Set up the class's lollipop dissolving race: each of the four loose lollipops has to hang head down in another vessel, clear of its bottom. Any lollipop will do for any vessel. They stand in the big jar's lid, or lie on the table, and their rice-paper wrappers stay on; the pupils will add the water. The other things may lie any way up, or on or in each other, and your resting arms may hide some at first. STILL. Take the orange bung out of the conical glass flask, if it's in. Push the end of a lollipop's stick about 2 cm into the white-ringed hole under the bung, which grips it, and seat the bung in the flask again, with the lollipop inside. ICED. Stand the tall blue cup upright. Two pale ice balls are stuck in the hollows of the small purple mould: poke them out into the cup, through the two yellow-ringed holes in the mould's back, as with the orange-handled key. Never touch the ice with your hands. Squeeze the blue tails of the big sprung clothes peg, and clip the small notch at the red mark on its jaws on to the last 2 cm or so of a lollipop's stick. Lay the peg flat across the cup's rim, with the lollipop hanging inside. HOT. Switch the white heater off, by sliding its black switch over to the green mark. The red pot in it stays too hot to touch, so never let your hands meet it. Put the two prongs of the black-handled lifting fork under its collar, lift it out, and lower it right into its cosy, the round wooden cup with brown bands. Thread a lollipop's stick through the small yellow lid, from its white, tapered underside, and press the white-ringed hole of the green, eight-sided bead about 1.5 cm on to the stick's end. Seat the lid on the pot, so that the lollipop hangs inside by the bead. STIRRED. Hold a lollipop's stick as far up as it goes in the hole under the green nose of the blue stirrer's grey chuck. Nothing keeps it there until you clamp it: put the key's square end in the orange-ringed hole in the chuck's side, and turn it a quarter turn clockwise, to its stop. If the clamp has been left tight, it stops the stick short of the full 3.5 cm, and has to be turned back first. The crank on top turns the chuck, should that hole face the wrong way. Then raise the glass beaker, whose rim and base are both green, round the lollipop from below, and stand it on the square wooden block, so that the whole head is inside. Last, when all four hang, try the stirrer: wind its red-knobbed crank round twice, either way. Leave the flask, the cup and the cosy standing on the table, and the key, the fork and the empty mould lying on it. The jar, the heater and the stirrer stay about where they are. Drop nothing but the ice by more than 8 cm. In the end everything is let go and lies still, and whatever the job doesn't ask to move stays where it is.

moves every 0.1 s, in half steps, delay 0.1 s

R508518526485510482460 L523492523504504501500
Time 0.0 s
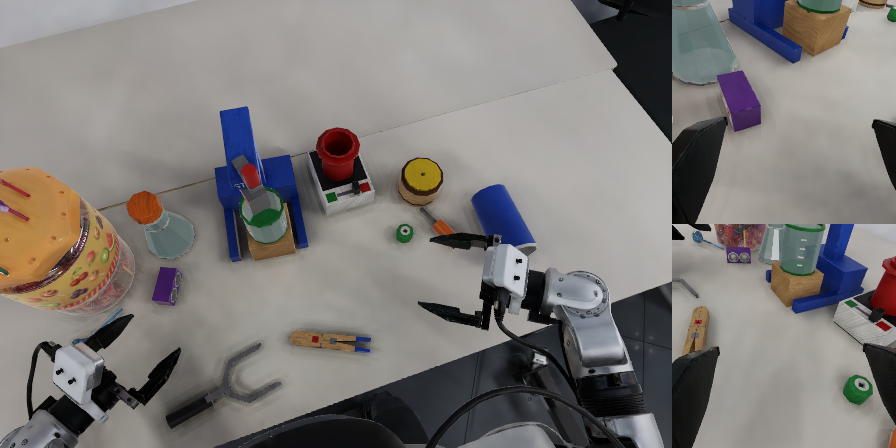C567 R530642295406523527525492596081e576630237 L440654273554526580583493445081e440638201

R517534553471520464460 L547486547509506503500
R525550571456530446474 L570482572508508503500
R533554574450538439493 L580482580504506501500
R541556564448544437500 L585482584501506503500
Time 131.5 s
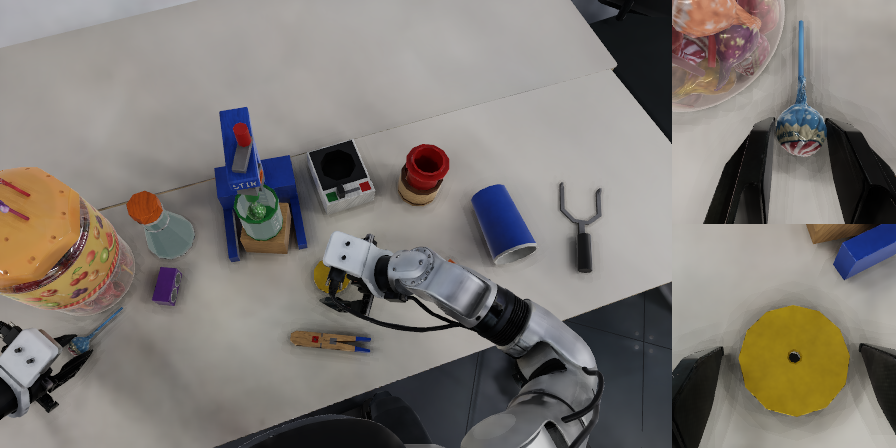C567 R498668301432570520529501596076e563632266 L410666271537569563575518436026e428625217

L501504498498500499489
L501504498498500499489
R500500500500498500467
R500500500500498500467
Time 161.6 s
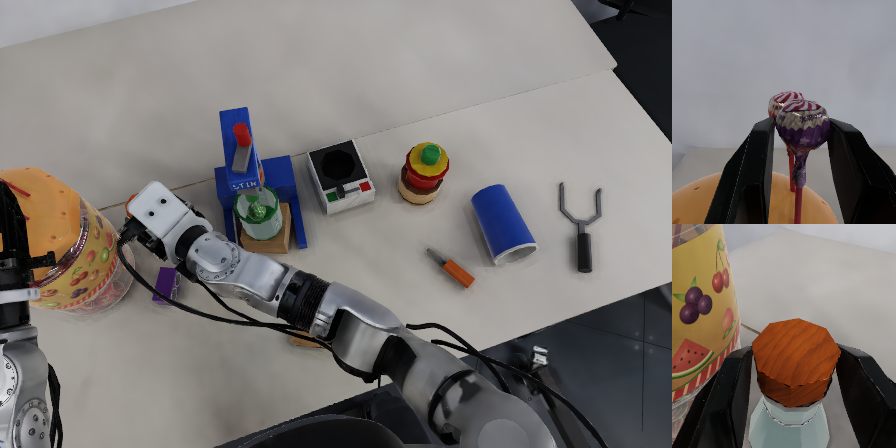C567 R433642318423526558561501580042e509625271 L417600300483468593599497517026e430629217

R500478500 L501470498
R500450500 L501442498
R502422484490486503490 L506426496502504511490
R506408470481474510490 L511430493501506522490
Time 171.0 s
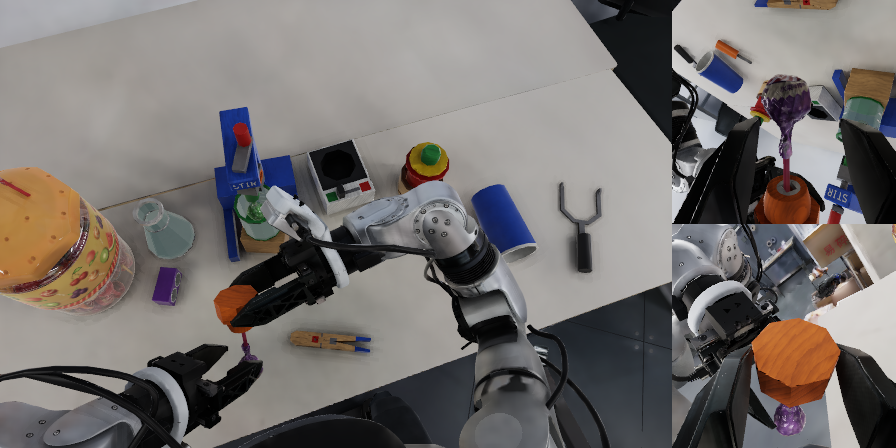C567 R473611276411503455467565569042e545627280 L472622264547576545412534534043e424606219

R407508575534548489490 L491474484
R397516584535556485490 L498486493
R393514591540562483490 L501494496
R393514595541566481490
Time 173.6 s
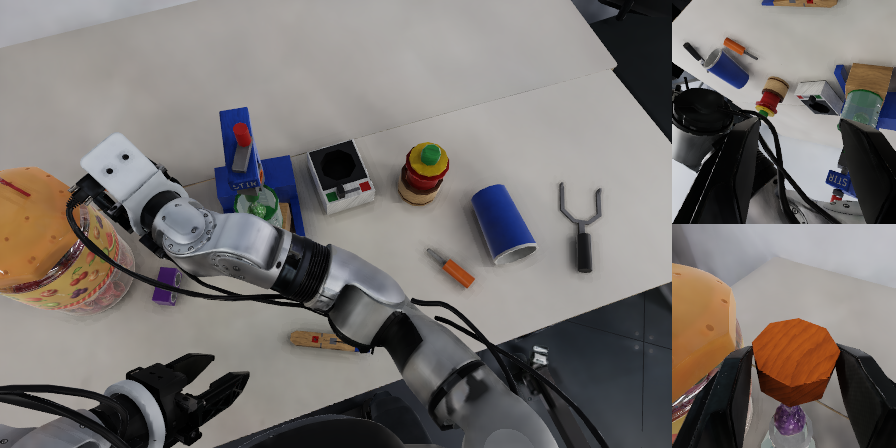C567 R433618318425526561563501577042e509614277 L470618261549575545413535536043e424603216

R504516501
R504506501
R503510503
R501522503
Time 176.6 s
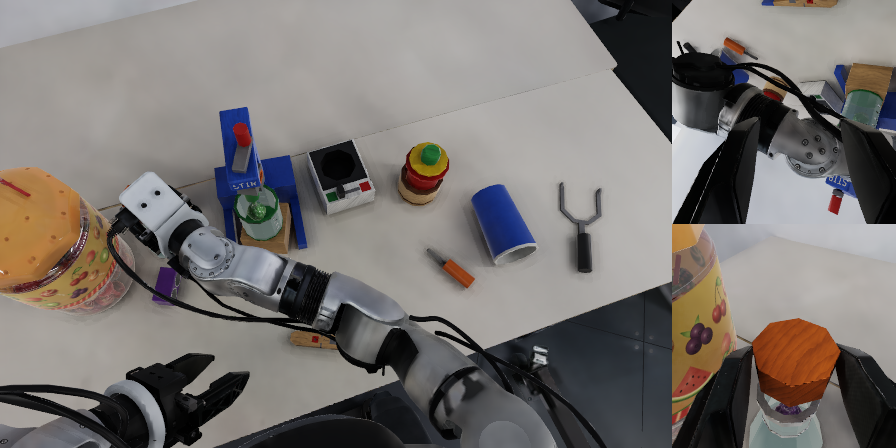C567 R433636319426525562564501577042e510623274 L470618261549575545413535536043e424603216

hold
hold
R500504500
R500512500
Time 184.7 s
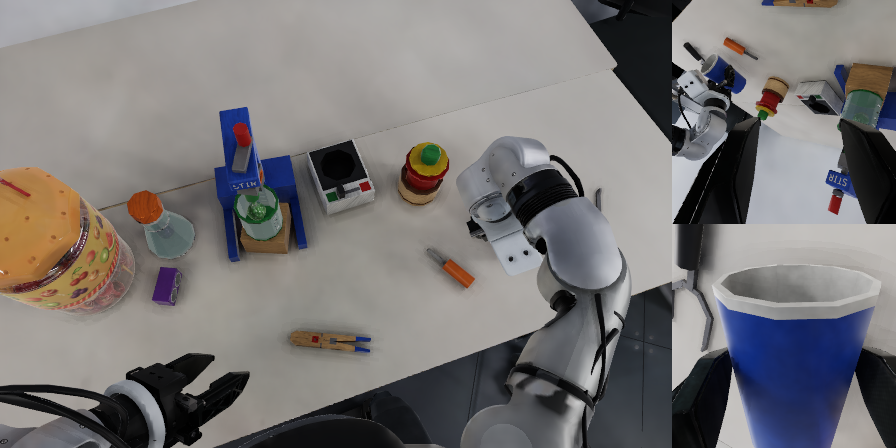C567 R567658316548587507415548479063e559602282 L470618261549575545413535536043e424603216

R410476442488542579490e544464467
R385488437488544587490e543472463
R368498435481548587490
R361500437478550585490
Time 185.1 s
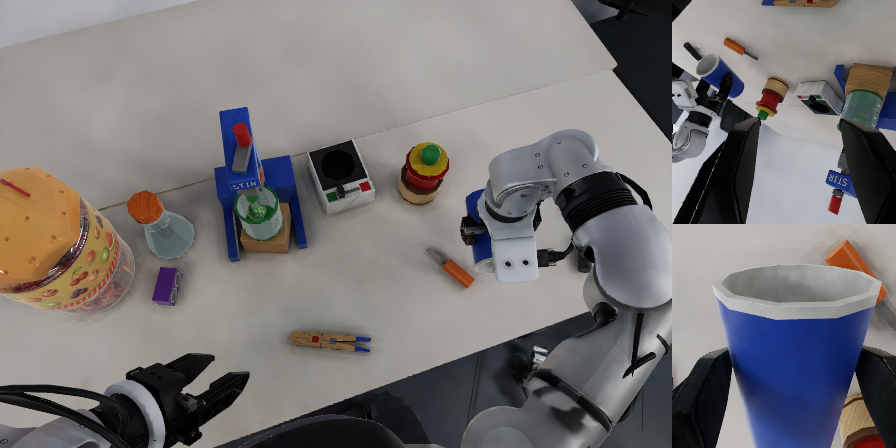C567 R555653307510599495400510500063e566596277 L470618261549575545413535536043e424603216

R353496447472552583490
R357490455471556581490
R357484465465558579490
R363478474462558576490
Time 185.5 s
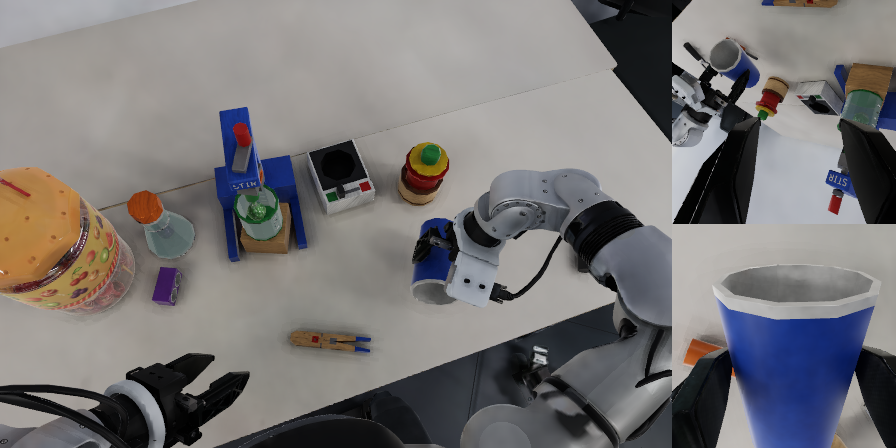C567 R533654297462591484411468532063e570597272 L470618261549575545413535536043e424603216

R364472483456556574490
R365470485453556572490
R369468491447556570490
R374468495446556568490e490558509
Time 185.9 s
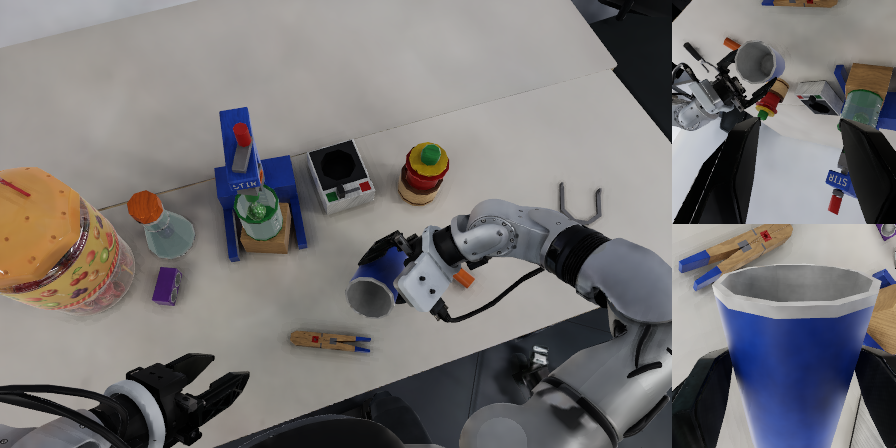C567 R511652293424563483444452568063e570602273 L470618261549575545413535536043e424603216

R379468499443554564490e484568509
R381462506445554565490
R384462509443552562490
R389470507440550559490
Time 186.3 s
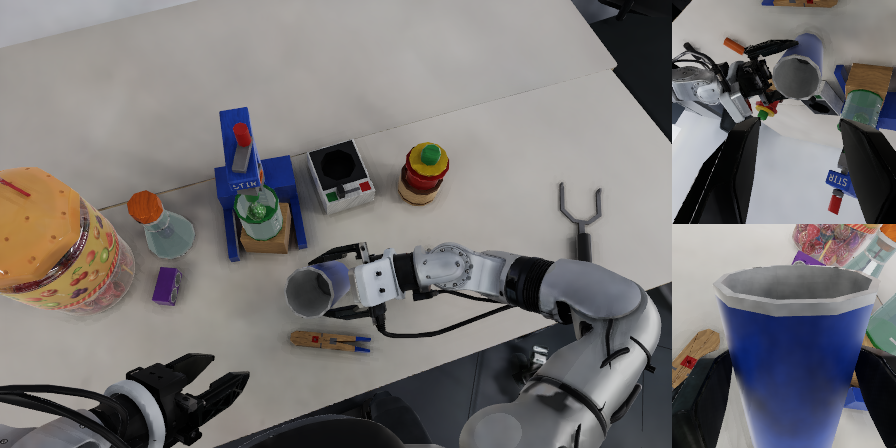C567 R491650291404528495485468594063e567613274 L470618261549575545413535536043e424603216

R408476507446544549490
R424480509455538541490
R459484513474524525490
R480484510488512515490
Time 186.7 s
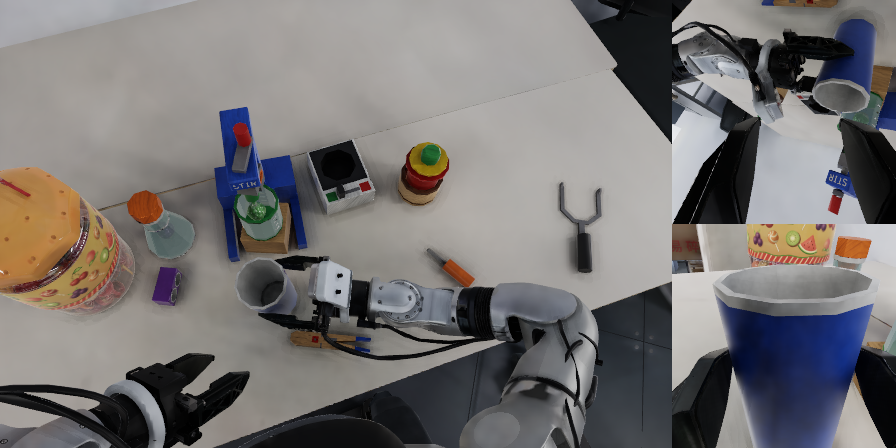C567 R476649290401504513513497599063e559626274 L470618261549575545413535536043e424603216

R498482512497506508490
R496482505497502508490
R497482503497502508490
R497482503499502508490
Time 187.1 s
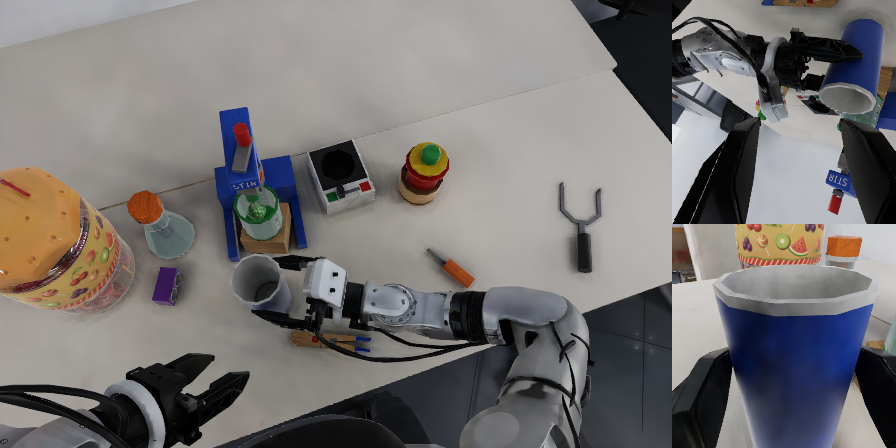C567 R475649292401502517517500599063e558627274 L470618261549575545413535536043e424603216

R496484501500500506490
R496490499
R497496497
hold
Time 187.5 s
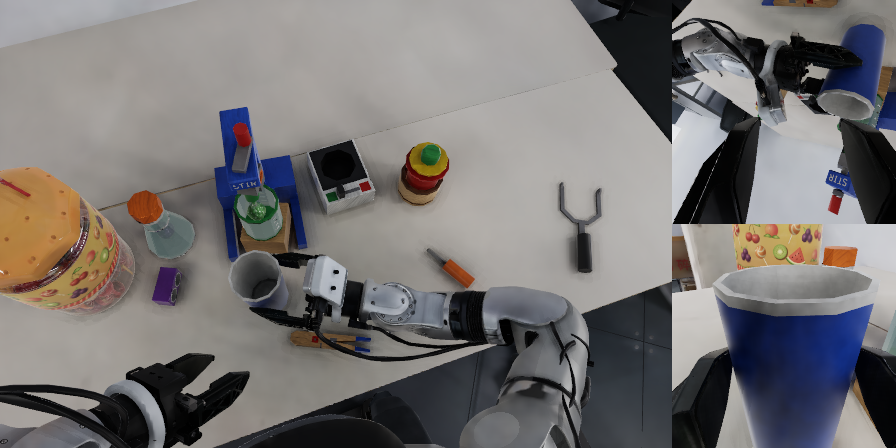C567 R474647292402500517517501598063e558627274 L470618261549575545413535536043e424603216

hold
hold
R501514503495500502490 L490506528498478476526
R504528506492500504490 L480510556497458450526
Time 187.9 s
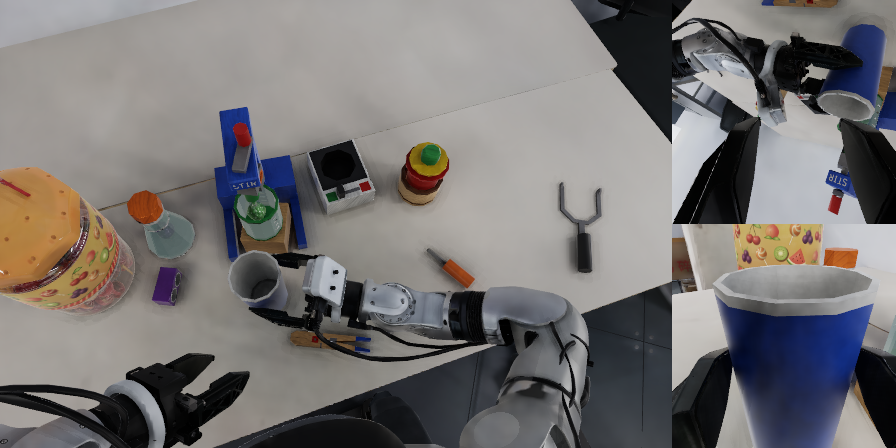C567 R474647292402499517517501598063e558628274 L470619262549575545414537535048e424605215

R506532506495500502490 L466512577500442430514
R506526506 L459508579507440428500
R503514503 L453512572509438429500
R502508501 L450514567511438429500
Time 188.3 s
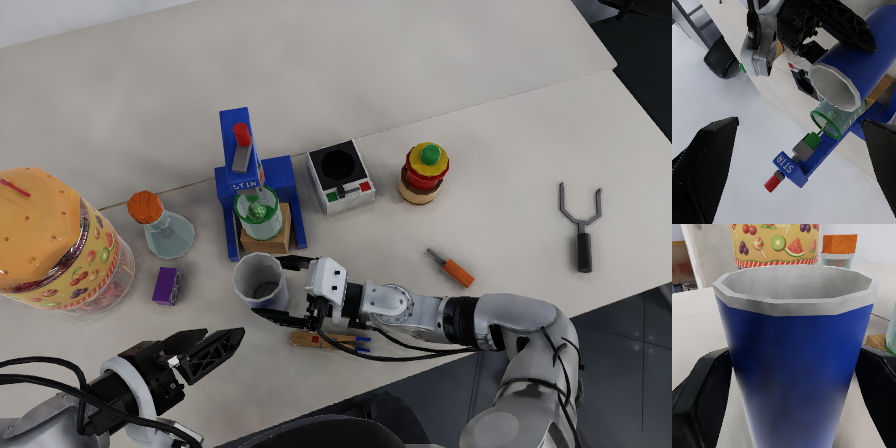C567 R475651293402498517517504598063e556630273 L466624271560553560430571507068e428624212

R503504499498500499519 L447518559513438430500
R503504499498500499519 L447520553513438430500
R503504499498500499514 L448524545513438430500
R503506499 L449524541513440430500
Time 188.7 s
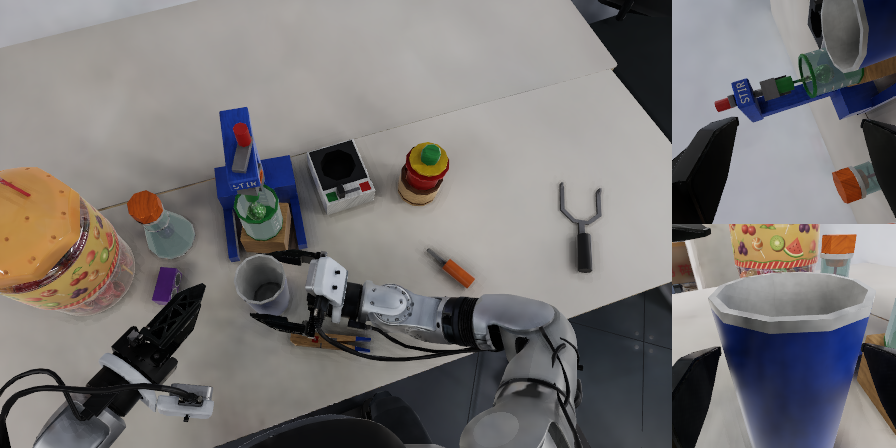C567 R475651293402498517517505598080e556631273 L458630280550523584472595491068e444642208

R503506499 L451526535514440433500
R503504499 L452526532514442433500
R529496496 L458526527514440433500
R529496496e524490492 L477514517509462458500e563506502
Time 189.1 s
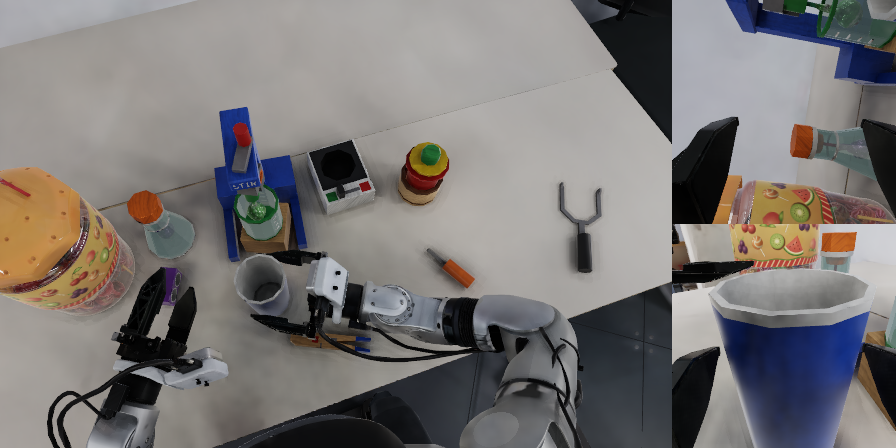C567 R475652293402498518518505598080e556631272 L451637286519501598520598496068e463651207

R519494494e517494493 L495500507505484485500e514500490
R498494495e501502498 L511486504e480498484
R499496497e500500500 L518480504508504501500e485498488
Re500500500 L518480502506504500500e484498490
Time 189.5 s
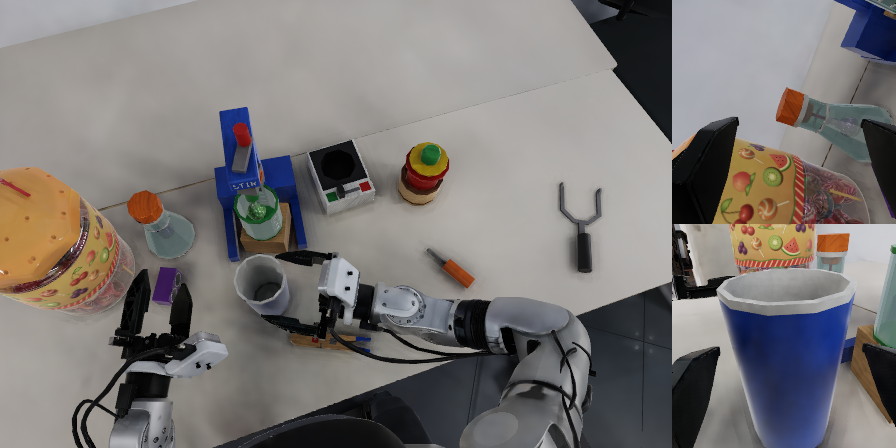C567 R478651292402498518518506598080e559630271 L447641288504499600532595500068e469651207

Re500500500 L519480500506506500500e485496488
R527494495 L498496510510482474500
R527494495503500499461e521488495 L492504510507480475500e528502504
R518492496502500501461e516490497 L492508505502484484500e513500498
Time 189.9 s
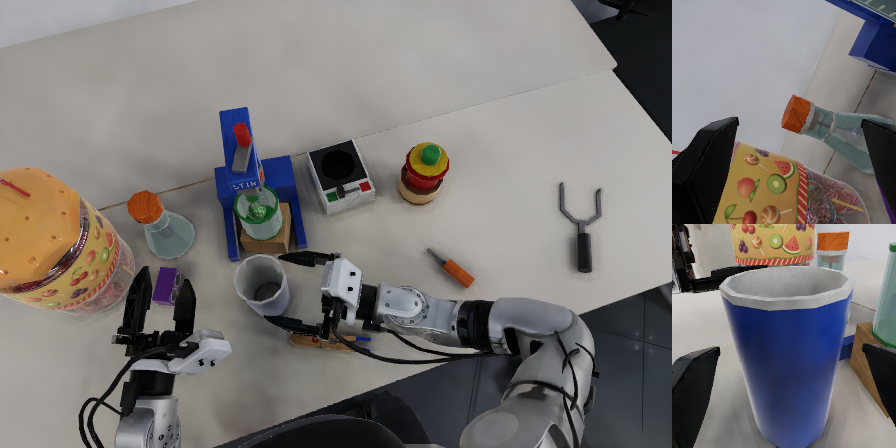C567 R481651292402499518518506598074e560629271 L449639289500494600539592505068e468651206

R499494496501500503474e500500500 L497506501e478498486
R502498501500500500492e500500500 Le479496488
R501498498500500500492e500500500 Le479496488
R536494496499502497492 L487510506505478474500
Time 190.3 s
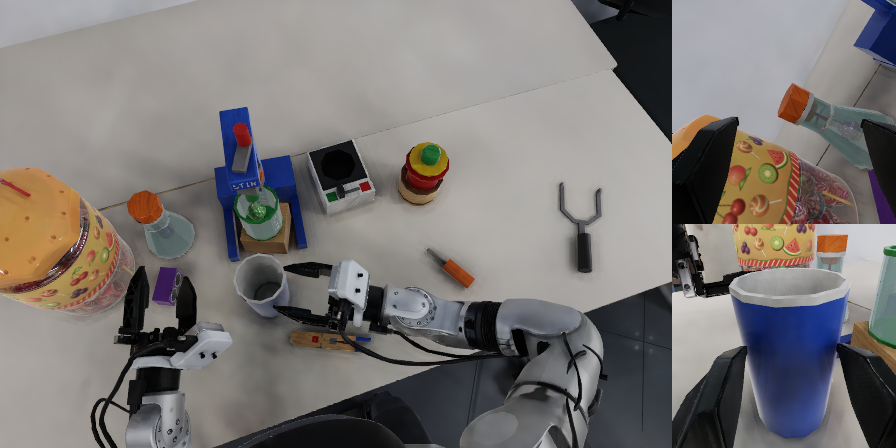C567 R482650291402499518518505598050e562628271 L448640289496495600542591506068e469651205

R535494498e526482492 L487510506505478474500e526502505
R524494498e517488493 L490510505502484484500e510500502
R499496496e500502500 L497508501e478498490
Re500502500 L500504500e476498489
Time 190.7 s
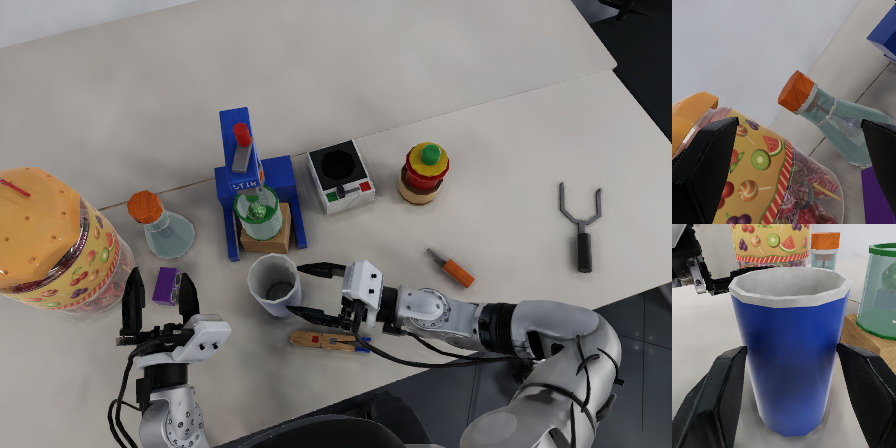C567 R486650291402501519519505598049e565626270 L447641290486494599551585513068e471651206

Re500500500 Le476498489
R534492495498502499490 L485512505503478474500
R534494495e522482491 L485512505503476474500e523502513
R525496496e515488493 L488512504502484482500e508502507
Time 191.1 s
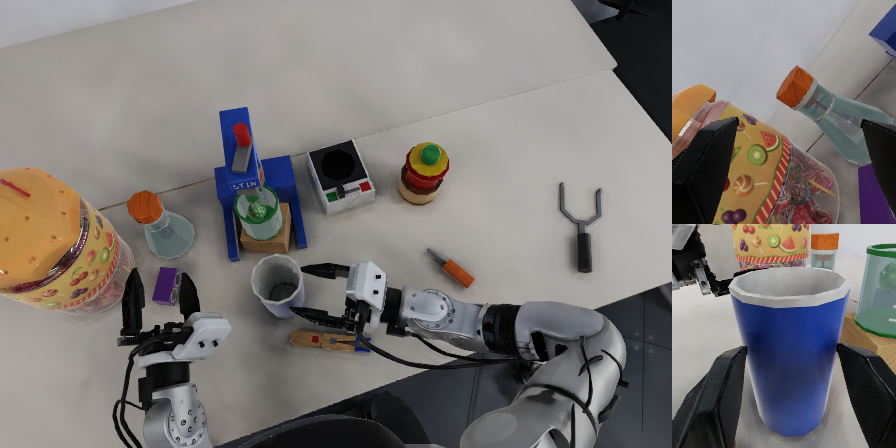C567 R489650291402501520520505598049e566625269 L446642291480494598556581517068e470651205

R501496498e500500500 L497506501e477500494
Re500500500 Le475498493
Re500500500 L501504503e475498493
Re500500500 Le474498495
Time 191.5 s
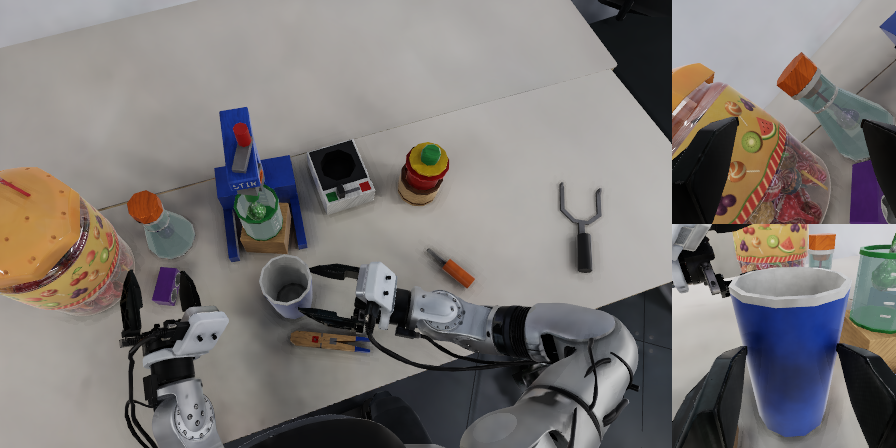C567 R490649291402501520520505598049e568623268 L445643291475495597559579519068e471651206

R549510505496510492490 L487510506503476475500
R549510505496510492490e526476486 L486512503503476475500e521504518
R533506503498506493490e518482492 L491510501499482485500e507502511
Re500498500 L498506499e474500495
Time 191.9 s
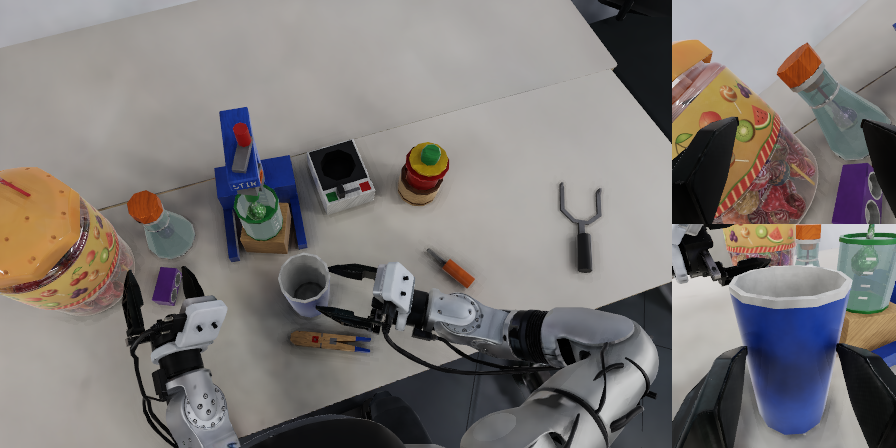C567 R496650291403504523524506597049e571621267 L445644292466496594565571527068e472651208

Re500498500 Le474500497
Re500498500 Le474498497
Re500498500 Le474498495
R551510506497510490490 L486512503503478475500
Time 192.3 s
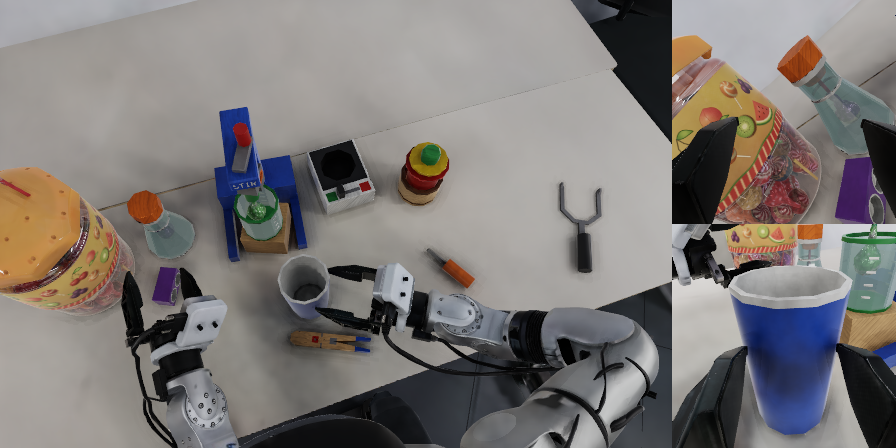C567 R496650291403505523523507597049e571620267 L445645292465497593564572526068e469651208

R549510505497510490490e522476487 L486512503503478475500e518504526
R535508504496508494490e514482490 L489512502500484481500e507502517
R503506499 L496510499
R503506497 L500506500
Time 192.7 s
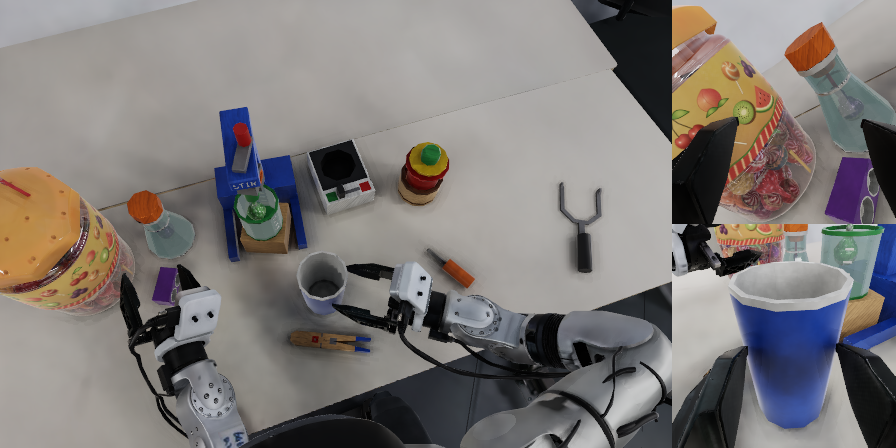C567 R502650292404508527528506596049e574617265 L443645293456500590569564534068e471652210

R503506497
R503506499
R501506498
R501506498
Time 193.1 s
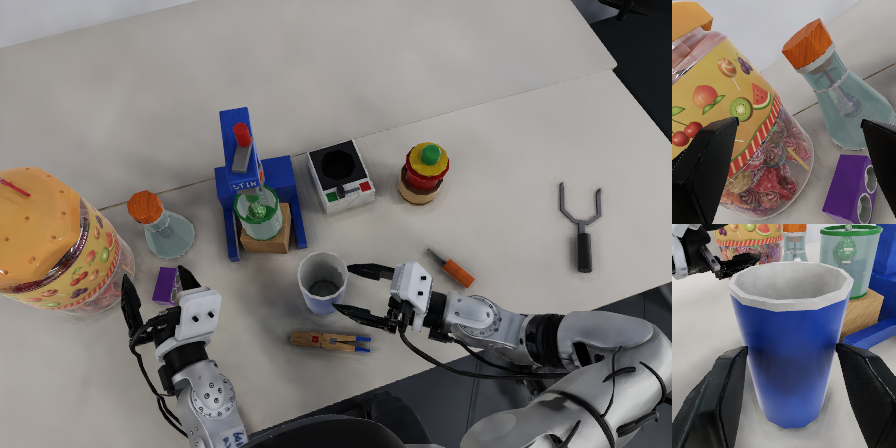C567 R502650292404508528528507596049e574617265 L443646293456501590569564534068e470652210

R501506498
R501506498
R501506498
R501506498
R501504498
R501504498
R501504498
R501504498
R501504498
R501504498
R501504498
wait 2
R500502500501500498514 L499508508476520515500
R500502500501500498514 L498518516450538527500
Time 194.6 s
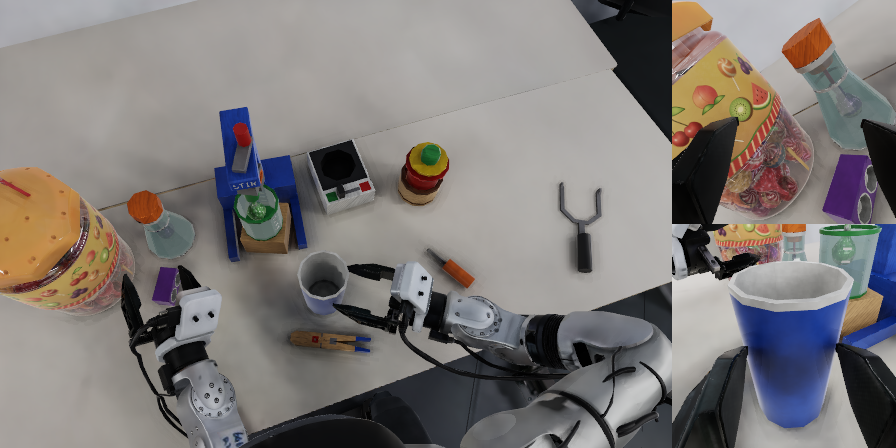C567 R503651292404509528528507596050e574618265 L444646293457502590569565531068e468651211

R499488504503500503511 L496526518429550536500
R495478507505500508500 L495536515422546533500
R495482507504500506500 L493538508416544531500
R498486506 L492538504414540531500
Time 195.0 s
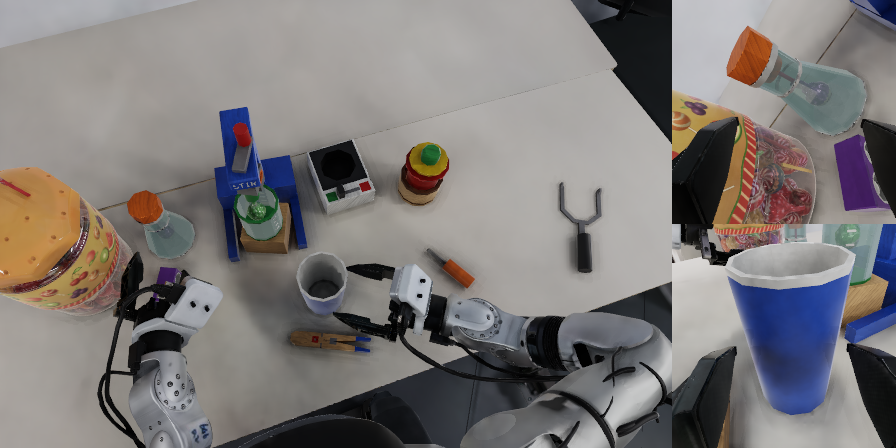C567 R503652291404510527528508596062e574617265 L443649296483532593556581482068e451647215

R523490496 L489538496413536530500
R549490488503504499500 L486536491410534531500
R586500493497512490500 L486534486410532531500
R603512499492520482500 L487534483407532532500
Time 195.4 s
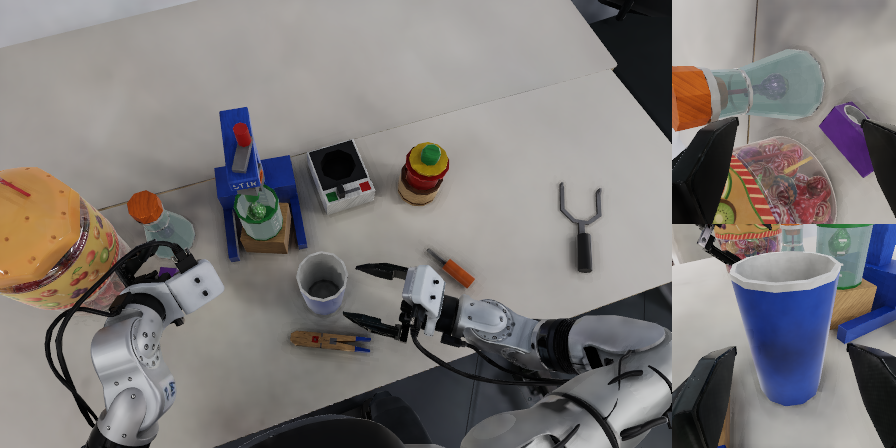C567 R508651291405510529530506595062e576614263 L443651296495572569528568432068e437635228

R617524511488526474500 L484534479407530532500
R622532516487528472500 L478532477409530535500
R627536520488530468479 L477534477416526533500e515422571
R631540520487532465479 L478534479423524532500e526422569
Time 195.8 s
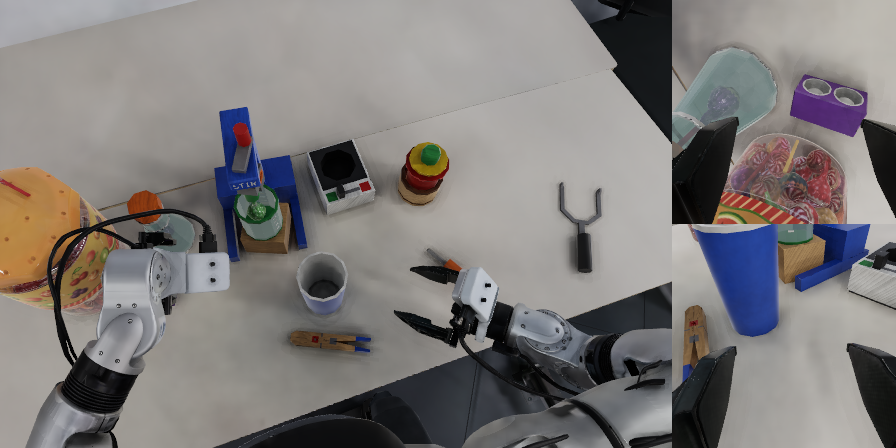C567 R527654292412526541544507590058e579606259 L442653295486595526497526404068e436622242

R626538516489532466488 L481526482450512520500
R623538513488532468500 L486516486476502508500
R604534508491526473500 L489500496496496499500
R589530507492522476500 L494490506503494497500
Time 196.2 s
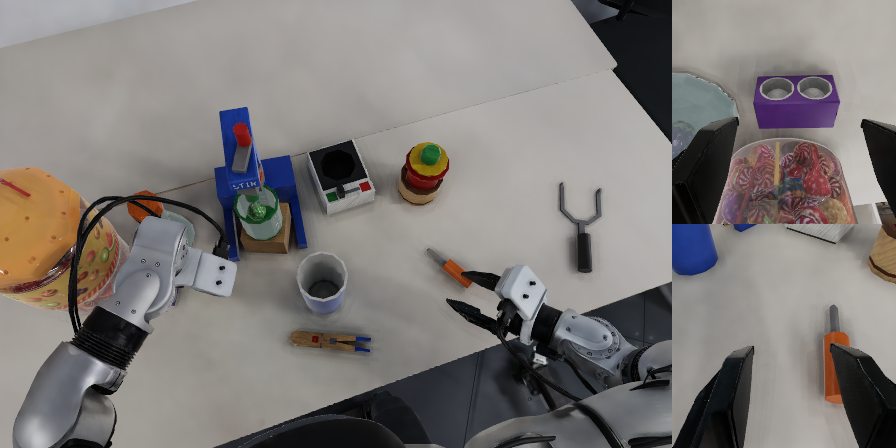C567 R546659294426542552559503581042e580602257 L440657293475597501485497401068e438614250

R557520501493512483500 L494488506503494497500e497478503
R535514498495508490500 L493486508503494497500e497478503
R523510496495504492500 L496490505503494497500
R519510494496504494500 L499496504
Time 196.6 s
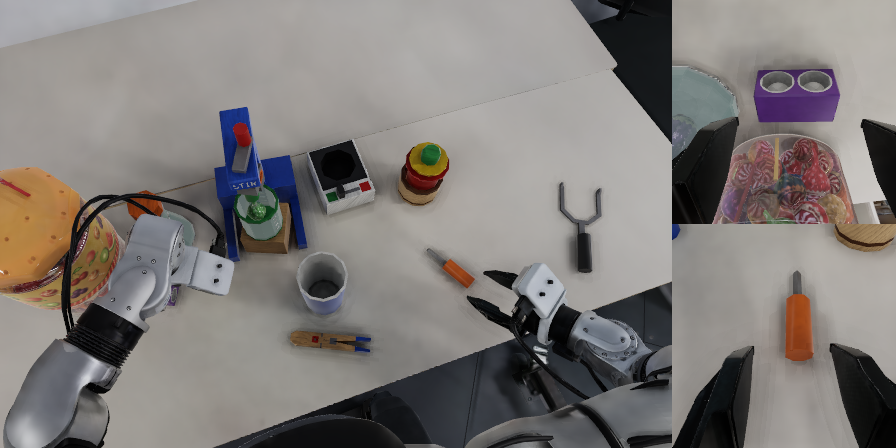C567 R553661296432547556564501577042e580602257 L439657293476597500486497401068e438612250

R517510493496502494500 L501494504
R517508495496502494500 L499496504
R512506496 L499496504
R508504496
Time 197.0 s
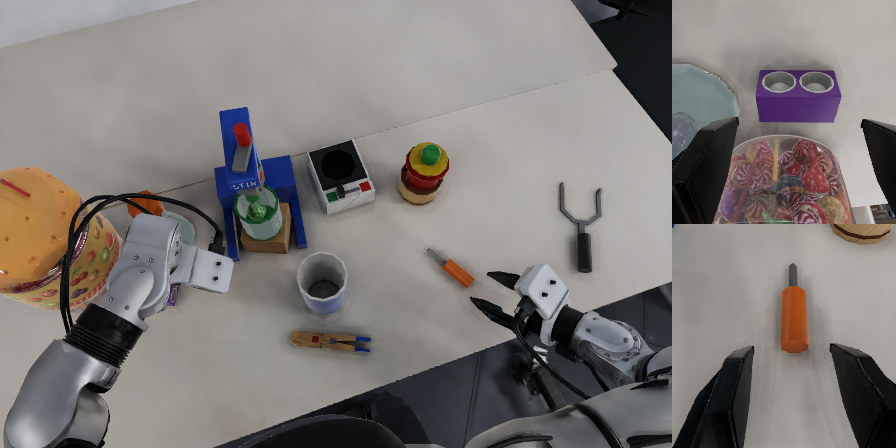C567 R555662295433549556565501576042e580602257 L439656293477597501488498401068e438612250

R505502498
hold
hold
hold
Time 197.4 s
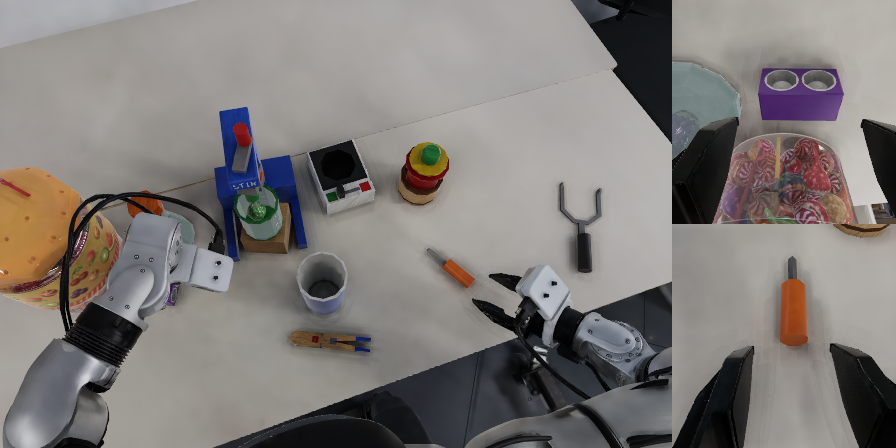C567 R555663295434550556565501576042e580602257 L439656293476597501488498401068e438612250

hold
R487510512500502500500 L494516500
R474518525 L490532498
R462524533501504503500 L488546498
R459528532 L490548498498498499500
R464524528501504503500 L491540501e506504506
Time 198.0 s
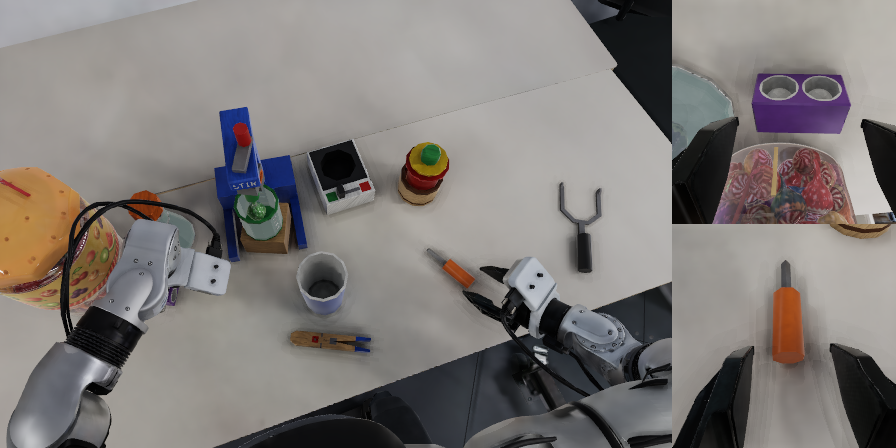C567 R552665299435550558567501574042e580603258 L437661293477597501488499401068e438613250

R470518525 L492532499e506498506
R480508514 L496522494
R487502508 L498512495
R490500503501500503460 L499504497
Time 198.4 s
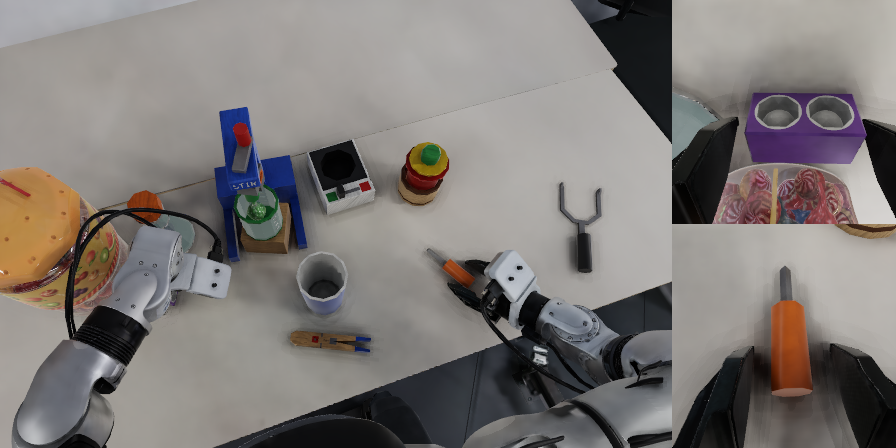C567 R548668302437550559568500573042e579606259 L436666293477597501488499401068e439614250

R490500503501500503460
R489500500501498503473
R489498500499498504482
R491498501499498502482
